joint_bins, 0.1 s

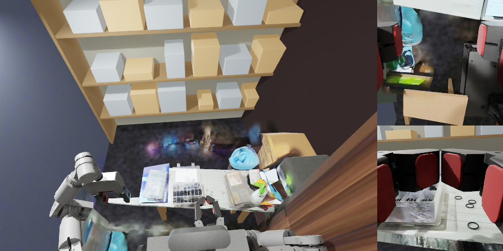R joints -79 111 101 53 -16 -134 -30, 376 -87 85, 100 6 6, 6 -100 -5, 2. L joints -148 -62 126 -112 -73 133 -65, 376 428 144, -1 0 -100, -4 -100 0, 106. Camera -47 22 1266, 65 -3 -76, -7 -100 -2

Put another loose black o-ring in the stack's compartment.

123 131 131 122 135 127 128 6 128 128 128 128 128 128 128 255
